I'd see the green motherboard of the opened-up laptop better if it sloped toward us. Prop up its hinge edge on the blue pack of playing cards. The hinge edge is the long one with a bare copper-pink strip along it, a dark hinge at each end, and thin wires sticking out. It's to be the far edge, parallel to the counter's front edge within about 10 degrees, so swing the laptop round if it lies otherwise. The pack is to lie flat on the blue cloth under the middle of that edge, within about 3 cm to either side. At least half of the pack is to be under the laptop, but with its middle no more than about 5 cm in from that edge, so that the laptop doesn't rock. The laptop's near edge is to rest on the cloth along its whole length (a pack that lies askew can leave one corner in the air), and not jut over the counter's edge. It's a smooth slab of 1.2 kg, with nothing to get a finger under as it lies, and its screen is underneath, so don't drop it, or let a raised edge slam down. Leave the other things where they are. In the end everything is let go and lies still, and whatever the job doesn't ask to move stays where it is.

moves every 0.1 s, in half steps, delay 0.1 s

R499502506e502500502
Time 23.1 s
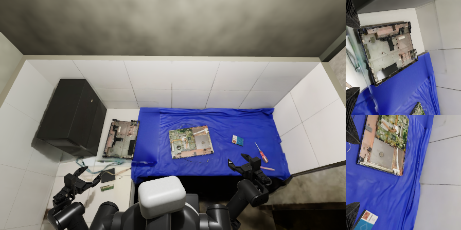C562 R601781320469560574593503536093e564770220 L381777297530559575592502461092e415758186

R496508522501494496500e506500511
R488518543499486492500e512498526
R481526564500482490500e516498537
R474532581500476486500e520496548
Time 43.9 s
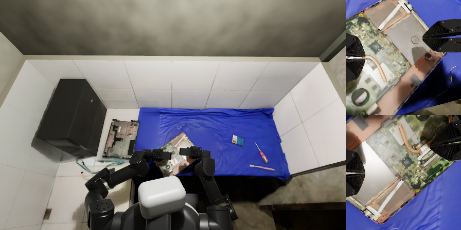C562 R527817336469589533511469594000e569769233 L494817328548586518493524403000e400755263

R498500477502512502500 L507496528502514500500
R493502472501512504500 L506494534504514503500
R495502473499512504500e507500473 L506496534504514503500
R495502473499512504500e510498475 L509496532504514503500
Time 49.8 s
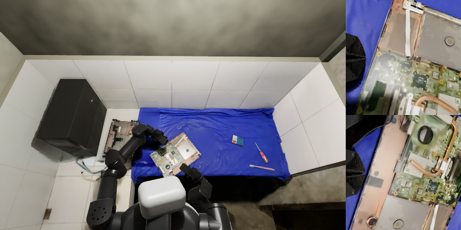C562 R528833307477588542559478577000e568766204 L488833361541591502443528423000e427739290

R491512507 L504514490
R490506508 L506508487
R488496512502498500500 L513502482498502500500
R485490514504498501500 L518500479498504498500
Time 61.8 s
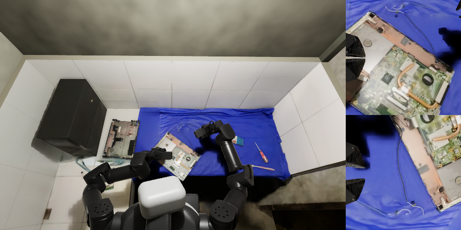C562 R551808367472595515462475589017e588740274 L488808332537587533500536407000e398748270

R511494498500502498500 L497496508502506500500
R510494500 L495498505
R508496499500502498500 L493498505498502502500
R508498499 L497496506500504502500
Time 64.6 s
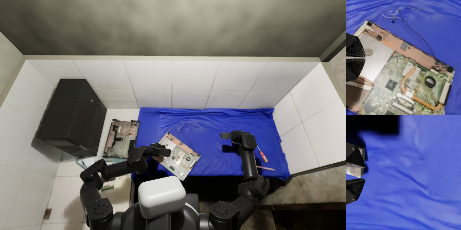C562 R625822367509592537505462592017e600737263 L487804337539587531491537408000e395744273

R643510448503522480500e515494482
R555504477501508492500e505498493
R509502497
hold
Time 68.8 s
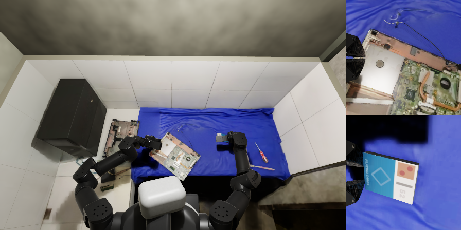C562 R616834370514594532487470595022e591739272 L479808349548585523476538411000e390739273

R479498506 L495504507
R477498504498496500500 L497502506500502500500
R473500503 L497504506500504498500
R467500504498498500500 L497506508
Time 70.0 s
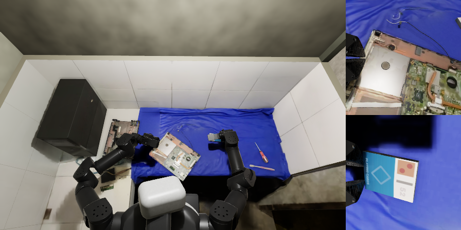C562 R601834371512595528485474595022e588741272 L476811353550584521472538412000e390738274

R477500502 L497506506
R477498504 L499504504500502500500
R473498501498500502500 L499504504500504500500
R464500500 L497506506
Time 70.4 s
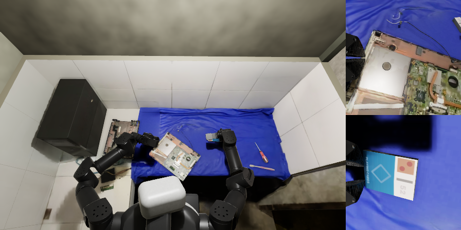C562 R597834371511596526485476596022e587742273 L475812354550584520471538412000e391738274

R465500502499500504500 L497508506500504498500
R465502500 L497508506
R478500500 L495506505
R478500500498500502500 L500504502500502500500
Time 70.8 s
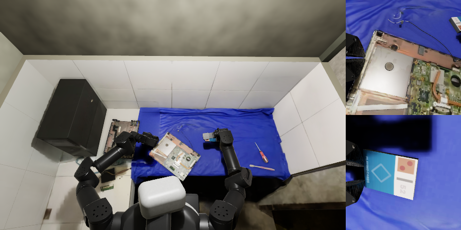C562 R590834371509596526485476596022e585743273 L474813356551584519470539413000e391738275

R474500499 L499504504
R467498502499500504500 L497506506500504500500
R465500502 L497508504
R467502500497500504500 L497508504500504500500
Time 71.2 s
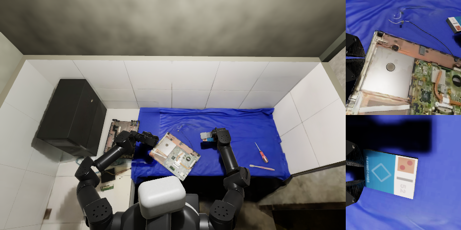C562 R586833371508597524486477596022e584744273 L473814357552584519469539413000e392738275

R476500500 L500504502
R477498502 L497504504
R473498501 L497506504
R464500500497498504500 L497508504500504498500
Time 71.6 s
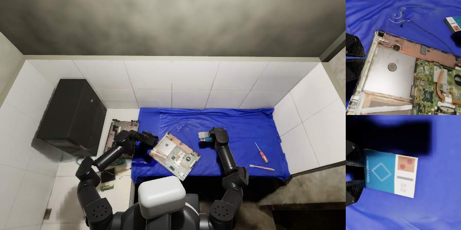C562 R581833371507597523487478597022e582745274 L473815358552584518468539414000e393738276

R466502498 L497506504
R467500500 L497508506
R477500502 L501504504
R476502500498500502500 L500504502500504500500
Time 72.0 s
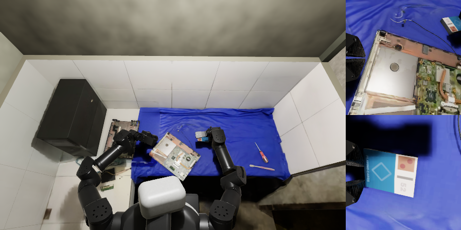C562 R575833371505597522487479597022e580746274 L472816359553583517467539414000e394738277

R474502499 L497504504
R467498502499500504500 L497508506
R467498500 L497508504
R476498500 L500506502500504500500
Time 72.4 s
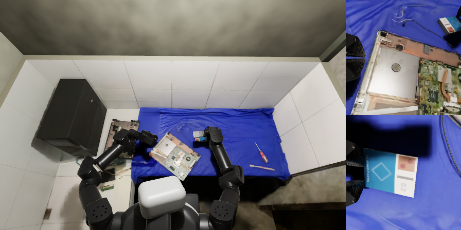C562 R570834371504598521488479597022e578746275 L471817360553583517466539415000e395738277

R474500499498498502500 L497506504
R472500499498500502500 L497508506
R469500501497500504500 L495508505500504500500
R473500501 L497508506
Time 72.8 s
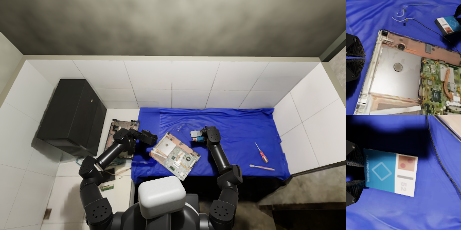C562 R565834371502598520488480597022e576747276 L471818361554583516464539415000e396738278

R477498502 L495510507500504498500
R494496501500500502500 L497510506
R510492502499498504500 L495510507
R514482498499500506487 L499506504
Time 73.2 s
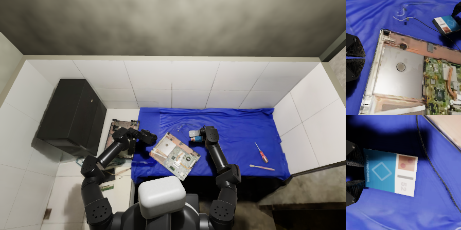C562 R562834371500598519488481597022e575747276 L470820362555582515463540416000e398738280

R514472498499504506487 L500504500
R507470497501502506491 L500504500500504500500
R507472495501502506500
R507474493 L498504502
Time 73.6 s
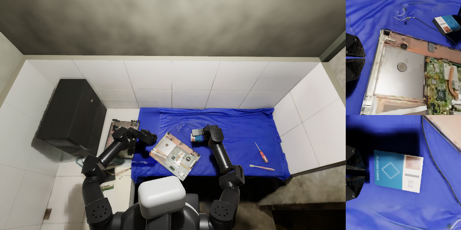C562 R565828370497598519490481598010e579746275 L469821363555582514462540416000e399738280

R502482498499502504500
R491486494499502504490
R484484487499500504490
R478484484501500504495
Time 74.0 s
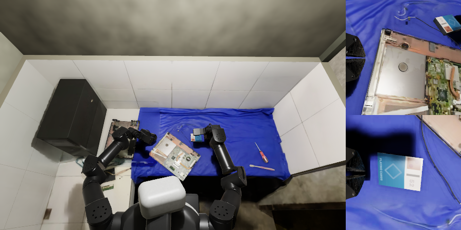C562 R565825369494598518492481598002e581746273 L469821363555582514462540416000e400738281

R480484484
R478484484499500504500 L500502500
R480484486501500504500
R482484485501502504500 L500502502
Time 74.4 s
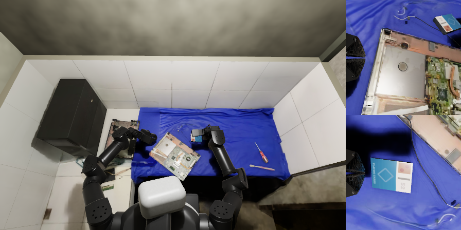C562 R561821366492598519493481598000e583748270 L469822363555582514462540417000e400738281

R486490487
R486488487499500504500
R484484485
R482484485499502504500
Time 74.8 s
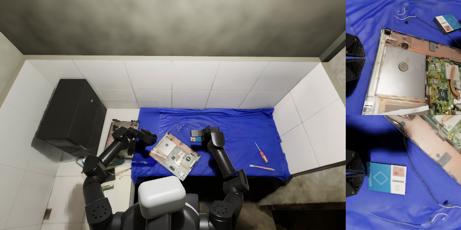C562 R558819363490598519494481598000e584749267 L469822363555582514462539417000e400738281

R481484482501502506500
R481484480
R481484480499502504500 L498500500
R482484485 L498500502
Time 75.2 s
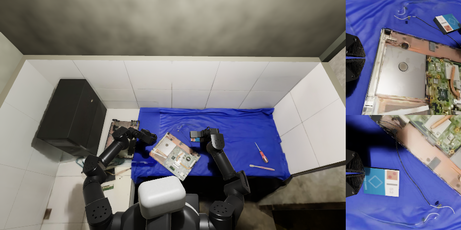C562 R554815359487597519496480598000e585750265 L469822363555582514462539417000e400739281

R486484485501502504500 L500502502
R485484483
R483484479499502506500
R483484481
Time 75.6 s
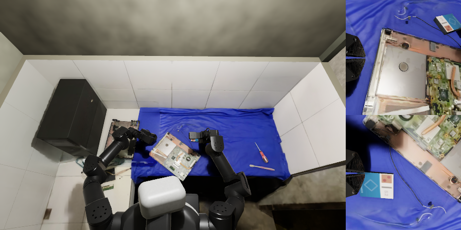C562 R551812356484597519498480598000e586751262 L469822363555582514462539417000e400739281

R487484483499502504500
R486486485
R490488486502502502500e516494493
R493492491e515492495
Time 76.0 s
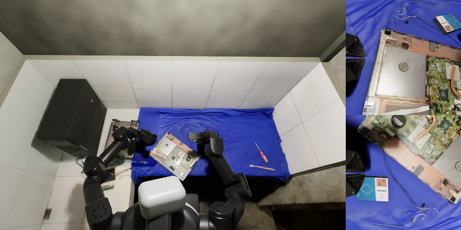C562 R548809353482596519500480598000e587752260 L469822363555582514462540417000e400739281

R494494489500500502500
R490492488
R492492488499502504500
R492492490
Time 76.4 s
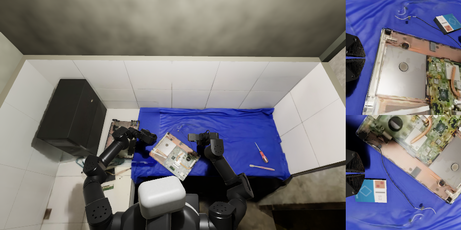C562 R547807351481596520501480598000e589751259 L469822363555582514462540417000e400739281

R494492489
R493494491e513492498
R497494493500502502500e514490498
R495494493
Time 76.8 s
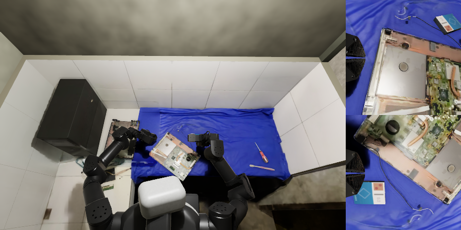C562 R546806349480596520503480598000e590751258 L469822363555582514462540417000e400739281

R495494495
R493496493
R495496491500502502500
R495496493
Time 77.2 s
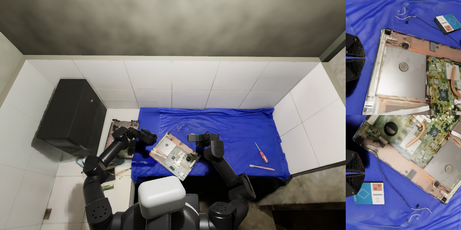C562 R545805348479596520504480598000e591750258 L469822363555582514462540417000e400739281

R497496493
R495496493e512490500
R497496493e514488500
R495494495
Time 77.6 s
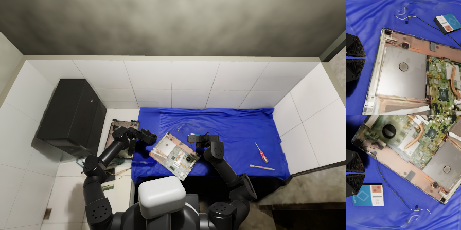C562 R544805347479596520505480598000e592750257 L469822363555582514462540417000e400739281

R495494495502500502500
R495494495
R497498495
hold
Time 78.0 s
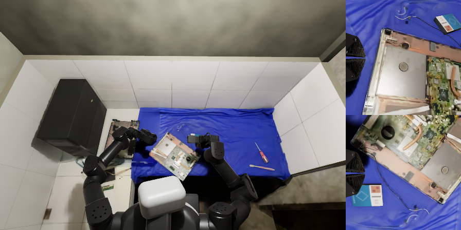C562 R544804346478595521505480598000e593749257 L469822363555582514462540417000e400739281

hold
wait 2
R495504493500502502500e499504496
R487516480499504506500e495514481
R478530464498506510500e491528460
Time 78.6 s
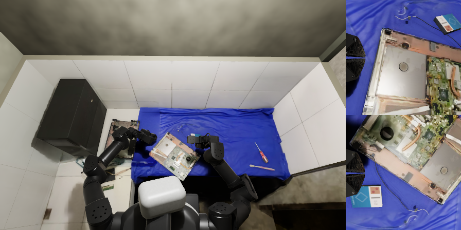C562 R543804345477595521506480598000e593750255 L469822363555582514462540417000e400739281

R471542444500510514500e487538437
R472548430499514516500e486542416
R480550417497518518500e485538402
R491546411497522516500e482532391
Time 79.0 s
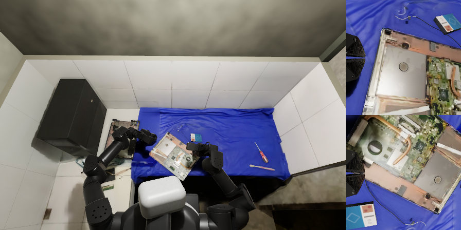C562 R538812334469592523516481597000e590757242 L469822363555582514462540417000e400739281

R504542409498526512500e483522385
R515536411496528510500e483512385
R525528415497526508500e484502394
R529522428497522504500e488494408
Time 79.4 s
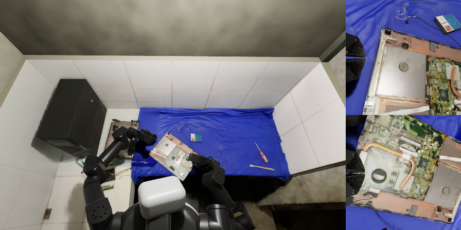C562 R539820316467590528535484592000e587761221 L469822363555582514462540417000e400739281

R526516444498518502500e490492431
R518508467498512500500e493494458
R509502485e497498483
hold
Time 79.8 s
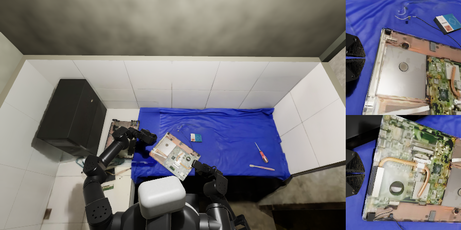C562 R544823307469590530545486588000e585760208 L469822363555582514462540417000e400739281

hold
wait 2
R500512502 L500512498498502502500
R498524502 L501524496495502505500
R496530499 L503530496493500507500
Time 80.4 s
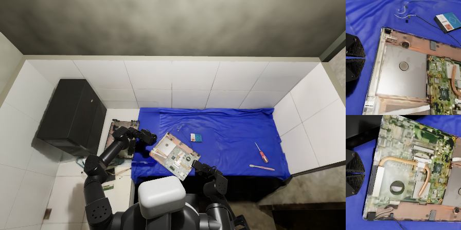C562 R544824307469590531546485588000e584760208 L469824363554583512461538416000e402739282

R494530499 L505528497491500507500
R494530499 L503528496491502507500
R494530499 L503528496493502507500
R494528501 L502530498493500507500
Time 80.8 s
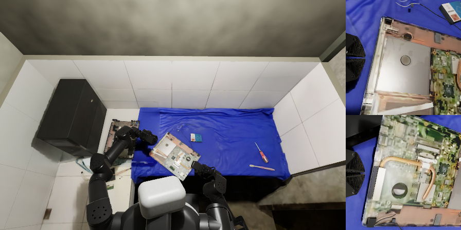C562 R543829307470590531546485588000e583761208 L470829362550586507458531415000e409739285

R494522501 L502522498493500505500
R493518503 L503516496
R491520505 L505518497
R489512506 L507512493
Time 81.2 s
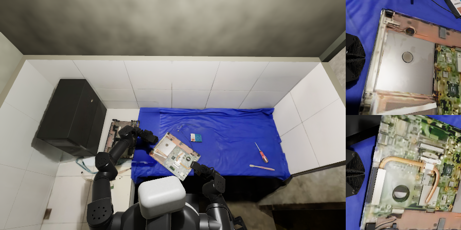C562 R543834308470590531546486588000e582762208 L471834362548588504457527414000e414740287

R487504506 L508506491
R484496509502498502500 L516500489500502498500
R482494509504498503500 L523498486498504498500
R484494507 L519498487
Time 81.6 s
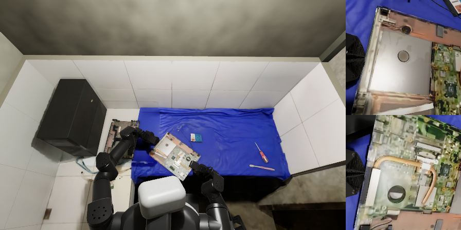C562 R541834309469590531546485588000e581763209 L473835360548587504457528414000e415740286

R478490508503496505500 L527496484499506496500
R472484511505494507500 L536492478497508491500
R472484511505494507500 L536492478497508491500
R467480513507494507500 L545490475497508491500
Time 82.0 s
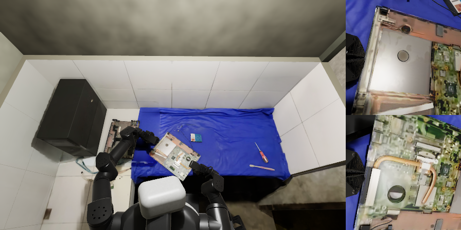C562 R541834309469590531546486588000e580763209 L473835360548588504457528414000e414740286

R463476514507494507500 L553488473498510489500
R459472515507494507500 L560484470498510489500
R458468517507494507500 L560480472498510489500
R458464519509492508500 L561474476498510487500
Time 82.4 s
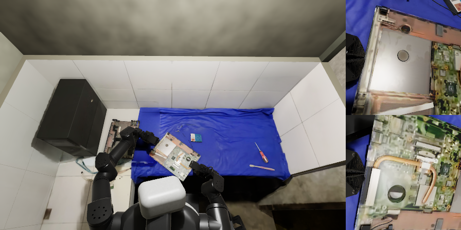C562 R541834309469590531546486588000e580763209 L473835360548588504456527414000e413741286

R458458521511492508500 L561470478498510487500
R460458519509492508500 L561466476498510487500
R465458516507492507500 L565462475498510487500
R467458517507492507500 L565462475498510487500
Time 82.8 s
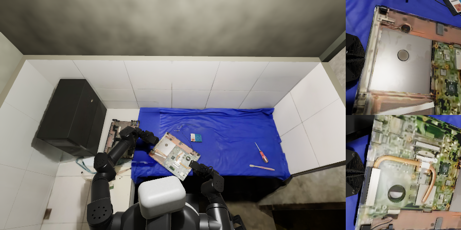C562 R540832309469590531546486588000e581763209 L472833360547588504456527414000e412740285

R468458521509492508500 L565464475498510487500
R468458521509492506500 L564464473496508487500
R468458519507492505500 L564464473496508485500
R468458519507492507500 L564464473498510486500
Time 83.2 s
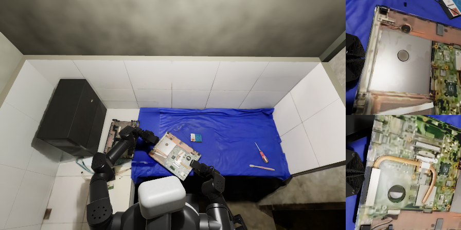C562 R541829309469590531545485588000e582762209 L473829360548588504457527414000e409740285

R469460517509492508500 L562466470498508487500
R471460517507492507500 L564466471496508487500
R467468515507492507500 L564472471496510487500
R465472516507494507500 L562478472498510487500
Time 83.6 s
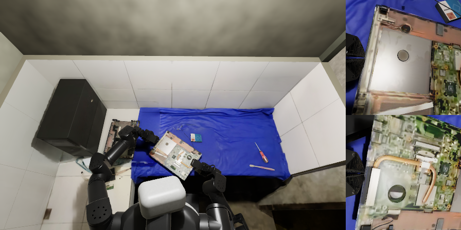C562 R542826310469590531545485588000e583762210 L473826359548587504458527413000e407739284

R463474514507492507500 L562480472498510487500
R461474514507492507500 L560480472498510487500
R461474514507492507500 L560482472496510489500
R461476514507492507500 L559482474496510489500
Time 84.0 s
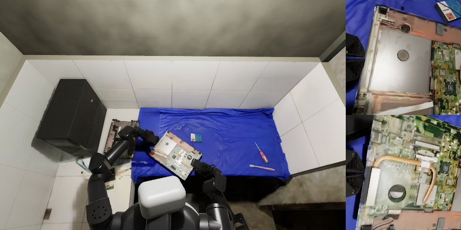C562 R543826310469590531545485588000e583762210 L473826359548587504458528414000e406739284

R461476514507492507500 L561480474498510487500
R461476512507492507500 L561480474498510487500
R461476512507492507500 L561480474498510487500
R461476512507492507500 L562482472498510487500
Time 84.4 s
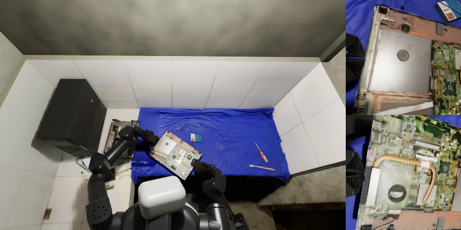C562 R543826310469590531545485588000e583762210 L473826359548587505458528413000e406739284

R461476512507492507500 L562482472498510487500
R461476512507492507500 L560482472496510487500
R461476512507492507500 L560482472496510489500
R461476512507492507500 L562482472498510489500
R461476512507492507500 L561480474498510487500
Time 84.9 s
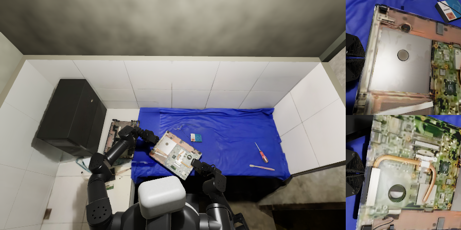C562 R543826310469590531545485588000e583762210 L473826359548587504458527413000e406739284

R461478512507492507500 L562480472498510487500
R461478512507492507500 L562480472498512487500
R461478512507492507500 L562482472498512487500
R461478512507492507500 L562482472496510487500
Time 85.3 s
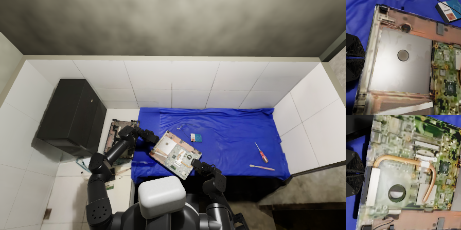C562 R543825310469590531545485588000e583762210 L473826359548587505458528413000e406739284

R461478512507492507500 L562482472496510487500
R462478510507492507500 L562480472498510487500
R462478510507492507500 L564480473498510487500
R462478510507492507500 L562480472498510489500
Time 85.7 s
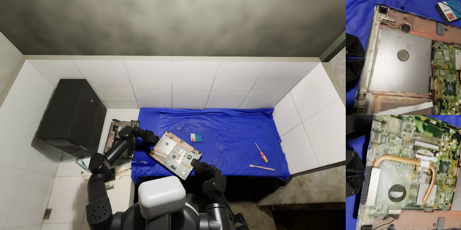C562 R543826310469590531545485588000e583762210 L473826359549587505459528413000e406739284

R461476512507492507500 L562482472498510489500
R461476512507492507500 L562482472498512487500
R461476512507492507500 L560482472498512487500
R461476512507492507500 L560482472496512489500
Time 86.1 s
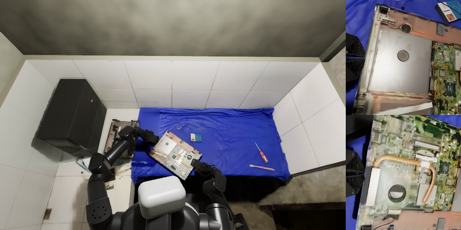C562 R543826310469590531545485588000e583762210 L473826359548587505459528413000e406739284

R461476512507492507500 L562482472496510489500
R461476512507492507500 L561482474498510487500
R467476515507492507500 L566480473498508487500
R473478518505490507500 L568480471498506487500
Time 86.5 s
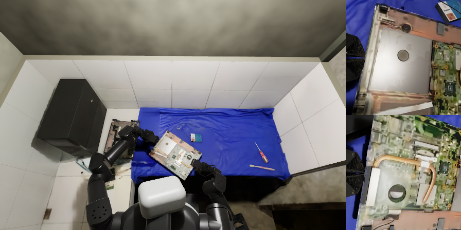C562 R543826310469590532545485588000e583762210 L473826359548588505459527413000e406739284

R482478523505488507500 L573480466496504485500
R487478528507488505500 L575480464497504483500
R491478529507490505500 L578480463497502483500
R489480527505488505500 L578478461495500485500
